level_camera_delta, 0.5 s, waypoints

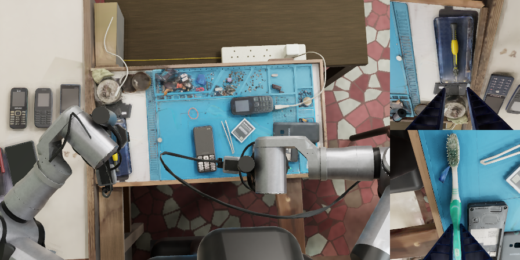R 188 1396 31, 1 100 -1, 7 0 100, 11. L -212 1308 96, 0 100 0, -99 0 -15, 32. Camera 1417, 0 100 9, 100 0 0

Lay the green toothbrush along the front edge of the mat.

R499502500501500500515 L500500500500500500501
